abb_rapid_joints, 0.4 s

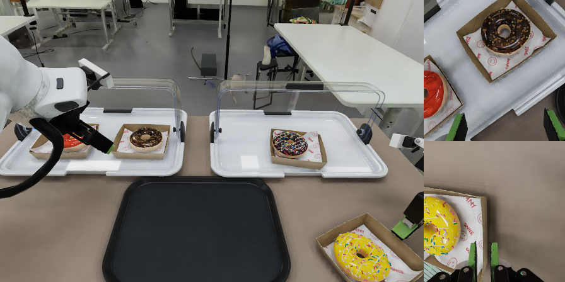R joints 15 -27 -29 -159 11 120 -40, 301 -397 53, -19 40 -89, 37 -81 -45, 17. L joints -21 -18 0 -155 0 170 15, 486 229 114, 49 -19 -85, -53 -84 -12, 83. Camera 26 -10 482, 78 -3 -62, -2 -100 3
T_ROB_R: MoveAbsJ [14.6,-27.4,-28.6,-158.9,10.8,119.6,-40.2], vmax, fine, tool0;
T_ROB_R: g_MoveTo 17.2;
T_ROB_L: MoveAbsJ [-21.0,-18.0,0.0,-155.4,0.3,170.1,14.5], vmax, fine, tool0;
T_ROB_L: g_MoveTo 82.9;

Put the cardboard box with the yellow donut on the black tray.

T_ROB_R: MoveAbsJ [16.8,-24.6,-28.7,-162.3,13.8,126.2,-41.7], vmax, fine, tool0;
T_ROB_R: g_MoveTo 17.0;
